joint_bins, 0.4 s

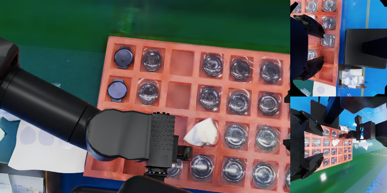R joints -88 -98 78 -138 -51 31 64, 299 -219 142, 0 63 -77, 100 0 0, 73. L joints -91 32 -108 -140 -15 21 -80, 225 17 -14, 0 -2 -100, -1 100 -2, 77. Camera 149 37 906, 22 2 -98, 10 -100 0

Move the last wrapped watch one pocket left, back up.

128 128 128 128 128 128 128 226 124 129 136 124 135 128 124 234
